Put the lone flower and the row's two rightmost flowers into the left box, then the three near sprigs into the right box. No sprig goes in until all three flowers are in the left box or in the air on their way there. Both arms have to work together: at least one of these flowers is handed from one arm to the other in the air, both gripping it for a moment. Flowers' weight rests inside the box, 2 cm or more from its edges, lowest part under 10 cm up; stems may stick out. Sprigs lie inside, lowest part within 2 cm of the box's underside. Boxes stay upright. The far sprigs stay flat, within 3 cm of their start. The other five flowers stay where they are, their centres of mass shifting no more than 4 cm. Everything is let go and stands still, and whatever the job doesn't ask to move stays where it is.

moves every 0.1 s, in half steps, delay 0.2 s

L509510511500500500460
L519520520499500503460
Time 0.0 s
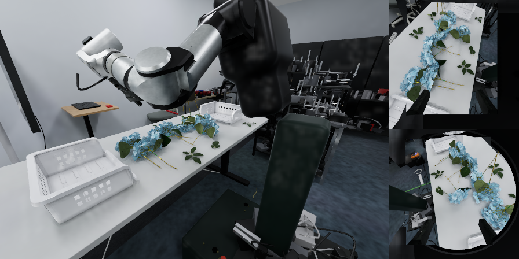C522 R556534533448574457445509583087e629506515 L450536414534576556591489459088e480506344

L542544543497500503465e513504490
L558562560497502503484e517510493
L570574564495504504494
L573574571498502505500
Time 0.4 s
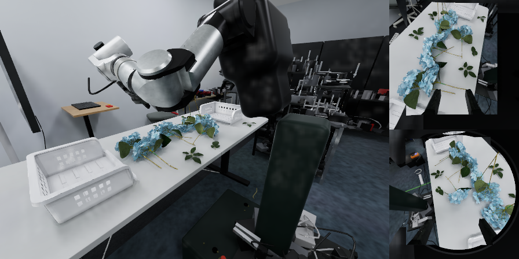C522 R556534533448574457445509583087e629506515 L455541421532577556591491460044e481508344

L575572575498502505500
L575572577498504505500
L574570578498504505500
L576570579
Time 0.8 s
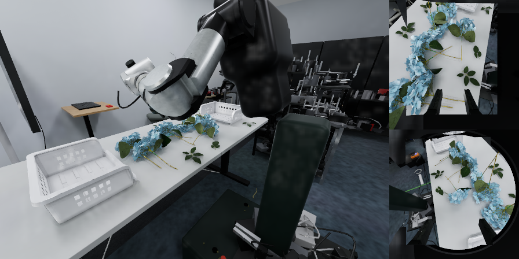C522 R556534533448574457445509583087e629506515 L468557434528580553592494460041e486515348

L576570579499504503500
L574572580497502503500
L574572580498502505500
L576572579498502505500
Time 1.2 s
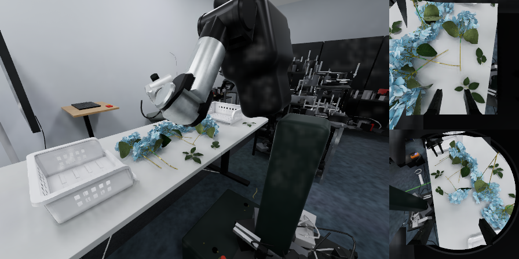C522 R556534533448574457445509583087e629506515 L482572450526582551591497459041e491524358

L574568573497502503500
L569564573496502502500
L551548555
L537532537500502500500
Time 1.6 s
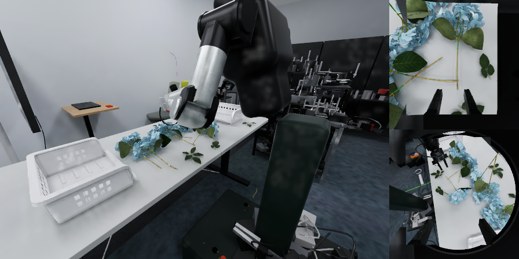C522 R556534533448574457445509583087e629506515 L494585463522584549591500459041e497532370

L515516515
L509506505
hold
hold
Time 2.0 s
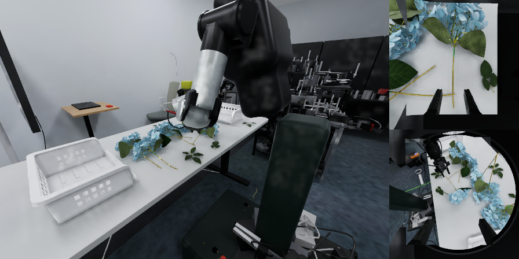C522 R556534533448574457445509583087e629506515 L501592471522585548591500458041e501535377

hold
L502508506
L504516509
L507534517498502501500
L510548524
L512552528
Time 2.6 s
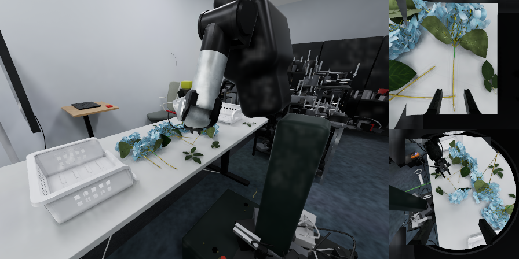C522 R556534533448574457445509583087e629506515 L502593472522585548591500458041e502535378

L513550527e488498533
L511542521500502500500e484496528
L507536517
L505526511
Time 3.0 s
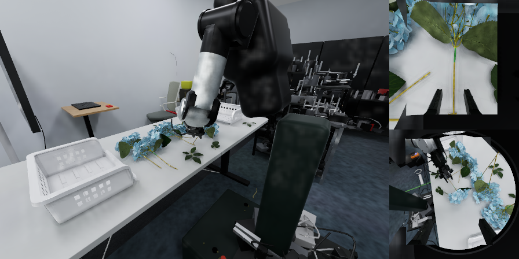C522 R556534533448574457445509583087e629506515 L504604478522585548591500458041e502535385

L506514510
L504506505500500500460e488496507
L503502503500500500460e486496504
L499500498500502500474
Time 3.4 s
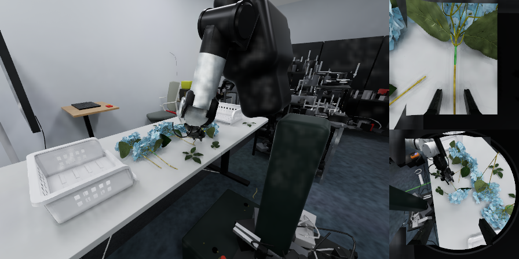C522 R556534533448574457445509583087e629506515 L505609480522585548590500457034e501535389

L497500499500500500494
hold
hold
hold
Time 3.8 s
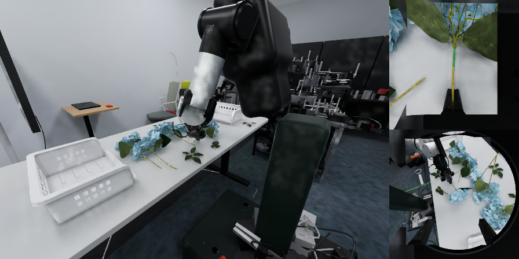C522 R556534533448574457445509583087e629506515 L505609480523585548590500457001e500535389

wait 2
L497492499
L497482497
L495456493
L492436490
L486408488500496500500
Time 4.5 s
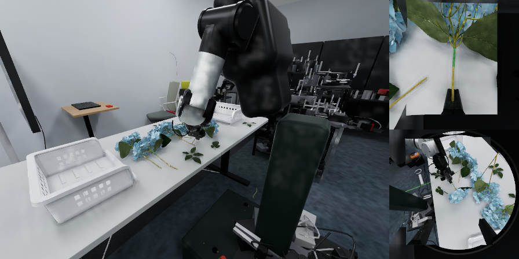C522 R556534533448574457445509583087e629506515 L505607480523585548590500457001e499535388

L482390484500492500500
L482382484503492501500
L482386482503494501500
L486414488503496501500
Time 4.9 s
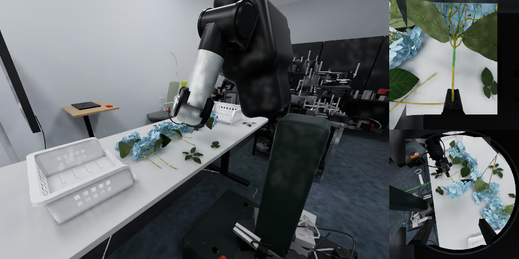C522 R556534533448574457445509583087e629506515 L503587477521585548592499460001e495533383

L489440494503496501500
L497472497
L497488499
hold
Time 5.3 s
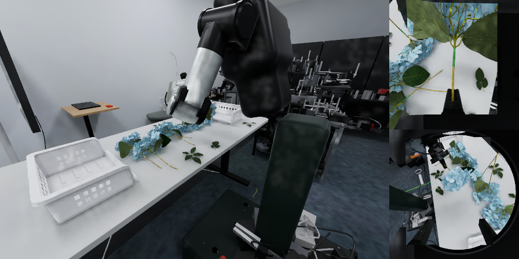C522 R556534533448574457445509583087e629506515 L500572474519585549593500463001e492532381

hold
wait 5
R490506508499506503460 L486500488500496500500
R483512516499514507460 L475498476498490501500
R465526530497528514465e508512484 L446494449498478501500
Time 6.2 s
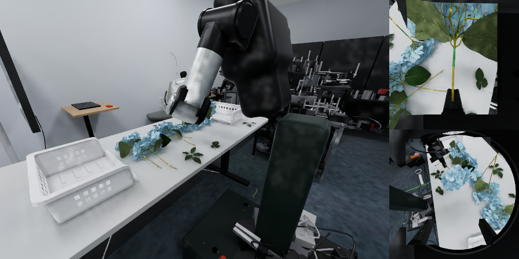C522 R556534533448574457445509583087e629506515 L500571474519585549593500463001e492532380

R452538542497540519485e504524474 L427492429498472501500
R448548548499544518494 L410492414497466499500
R443548550500546522500 L409490412497466499500
R441546551503548523500 L406492409498464501500
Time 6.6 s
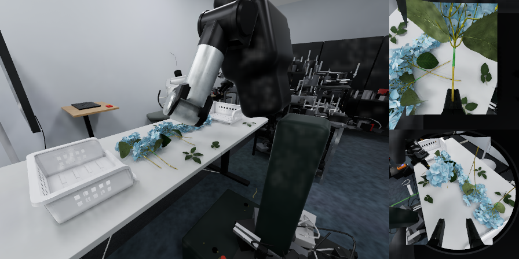C522 R548540541432567471464504593040e630510511 L488570463511585551598500479001e492529369

R443548550505548522500 L408492408498464501500
R441546546509548522500 L408494408496464502500
R441546546511548521500 L406496409496464502500
R440546544513548521500 L408500408498466501500
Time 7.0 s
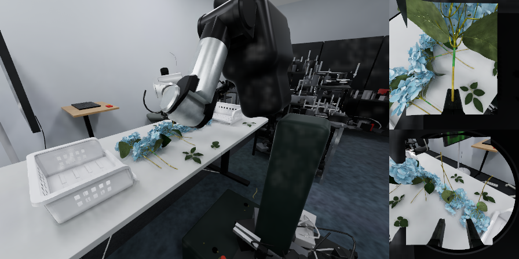C522 R536549553417556501498497600039e625521501 L470568445499586551600499504001e494524354

R438546548514550518500 L407506407497464499500
R438544543515548515500e435540449 L407506407497464499500e517488473
R439540541517544515500e427532455 L405506407497464499500e514490481
R454532526513530510500 L405506407497464499500
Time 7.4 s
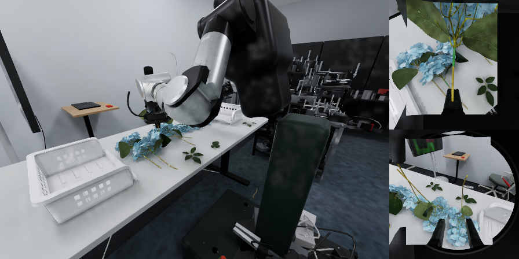C522 R527557564417545533531488594039e616531490 L453567430488586549597500525001e496519346

R467522514505520507500 L408506408497464499500
R484508509503512503500 L407504407497464499500
R493502503e506498508 L408504408497464499500
Re522494517 L406504409497464499500
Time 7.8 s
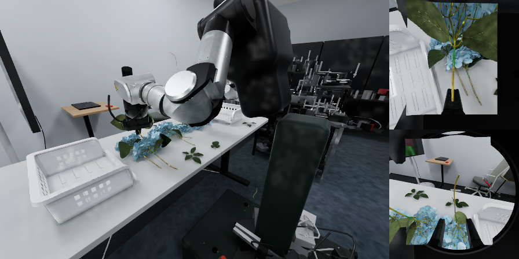C522 R518564570425535556553482583039e603536482 L435568412477587543588500548001e498517342

L405502412500464500500
L408500415500464500500
L413500417499466498500
L436500440500476500500
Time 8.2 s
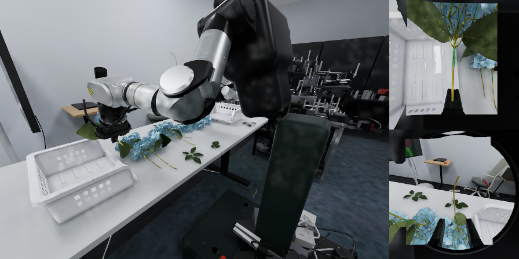C522 R517564571426534558555483581039e604535484 L414569391467588534571500571001e493514342

Re516494513 L455500460500484500500
Re514494514 L480502482500494500500
L491498495
hold
